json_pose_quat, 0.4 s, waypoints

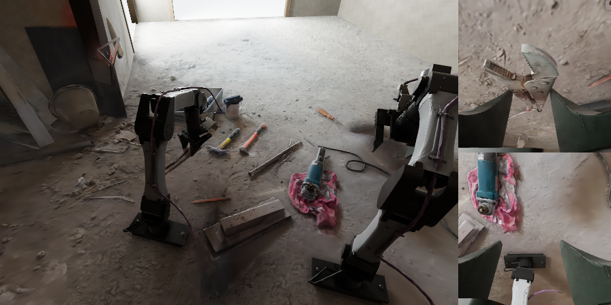R 273 -359 318, 46 0 -89, -2 -100 -1, 87. L 337 330 105, 2 1 -100, -53 -85 -2, 56. Camera -381 -52 790, 72 21 -66, 27 -96 0
{"right": {"position": [0.273, -0.359, 0.318], "rotation": [0.001, -0.972, 0.011, -0.236], "gripper": 0.087}, "left": {"position": [0.337, 0.330, 0.105], "rotation": [0.006, -0.962, 0.274, -0.009], "gripper": 0.056}}

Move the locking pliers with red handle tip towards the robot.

{"left": {"position": [0.378, 0.163, 0.092], "rotation": [-0.002, -0.998, 0.068, 0.006], "gripper": 0.016}}
